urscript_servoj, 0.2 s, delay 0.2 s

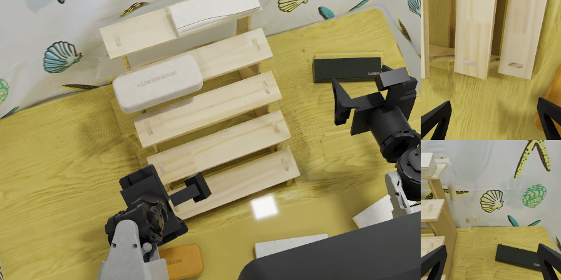R joints 30 -4 -4 126 -4 -25 1, 457 -250 307, 95 0 -32, 1 -100 2, 89. L joints -23 12 -12 -124 -73 26 73, 364 146 192, 37 -17 -91, -92 -22 -33, 89. Camera 162 101 1119, 30 -8 -95, -25 -97 0
servoj([0.5236, -0.0658, -0.0666, 2.2027, -0.0617, -0.4391, 0.0117]) # right
rq_move(2) # right
servoj([-0.3989, 0.2168, -0.2013, -2.1649, -1.2696, 0.4454, 1.2755]) # left
rq_move(4) # left

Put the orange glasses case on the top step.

servoj([-0.5884, 0.3609, -0.1793, -2.0862, -1.1422, 0.1774, 1.1791]) # left
rq_move(0) # left
